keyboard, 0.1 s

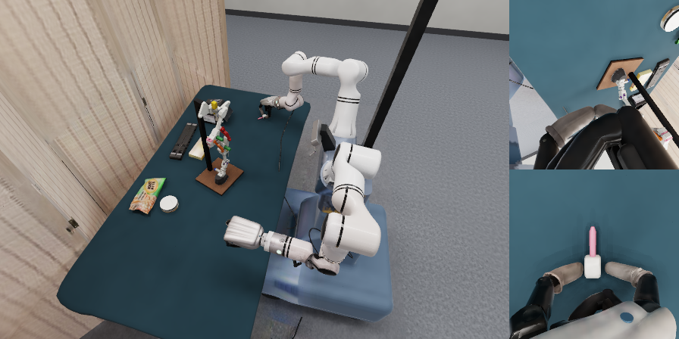R 56 1045 1288, -14 99 -8, -53 -1 85, 26, tips 14 95 119, 4 120 150, -8 77 94, -25 82 78, -43 76 77. L -61 826 438, -15 73 67, -88 -41 25, 0, tips 14 98 105, 43 104 136, 34 76 79, 51 74 70, 61 81 51. Camera 1053, 0 76 64, 100 0 0

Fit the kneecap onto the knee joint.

R> f1 x3
